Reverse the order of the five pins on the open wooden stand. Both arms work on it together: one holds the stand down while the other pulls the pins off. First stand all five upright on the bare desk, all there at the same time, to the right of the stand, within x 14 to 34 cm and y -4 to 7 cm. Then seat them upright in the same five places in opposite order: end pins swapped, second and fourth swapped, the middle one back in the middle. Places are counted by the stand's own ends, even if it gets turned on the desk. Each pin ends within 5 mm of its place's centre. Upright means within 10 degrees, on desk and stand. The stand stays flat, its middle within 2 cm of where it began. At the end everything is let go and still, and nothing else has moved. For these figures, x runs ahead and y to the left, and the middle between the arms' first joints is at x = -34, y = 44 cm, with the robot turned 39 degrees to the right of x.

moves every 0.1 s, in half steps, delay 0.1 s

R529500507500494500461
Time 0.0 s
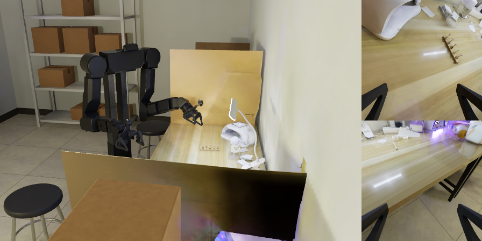C520 R442682644563537432427497432099e353679725 L527680724554560441456461419099e445681798

R557500512500488500461
R579502518501482499476
R587500518500482497500
R580504517501484499500
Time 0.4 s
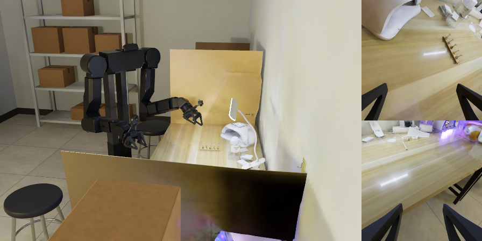C520 R451683647568538437433497426058e357679723 L527680724554560441456461419099e445681798

R580508519501484499500
R583506519500484500500
R581506518500484500500
R581504518500482500500
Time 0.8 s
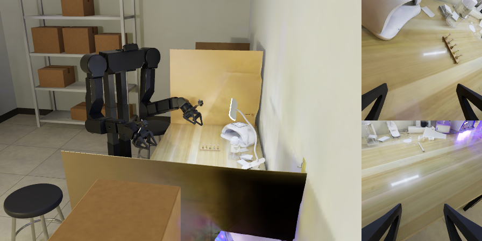C520 R465684651575538446442498419060e364679718 L527680724554560441456461419099e445681798

R580506517500482500500
R578506515501484499500
R580506517503484500500
R583506519503482500500
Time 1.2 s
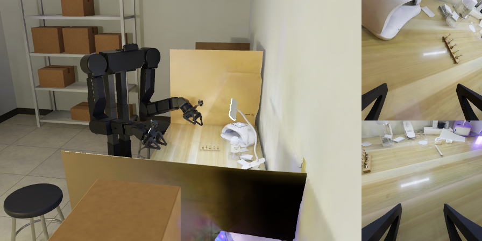C520 R479686655581538455452498412060e372678713 L527680724554560441456461419099e445681798

R581506518501482499500
R580506517500484500500
R580510517501484501500
R581508518501484501500e553476454
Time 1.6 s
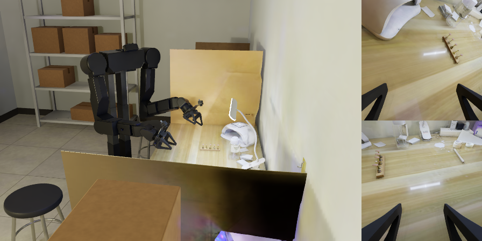C520 R491687658585538464462498408060e380677708 L527680724554560441456461419099e445681798

R581506515501484501500e555472453
R578508515499482501500
R573512510501484501500
R573512518501484501500
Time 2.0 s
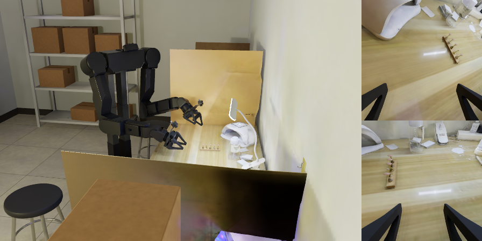C520 R507688662589538476474499403060e391672700 L527680724554560441456461419099e445681798

R566508514500486503500
R554506509500488503500
R544504505500492500500
R533502506500494500500
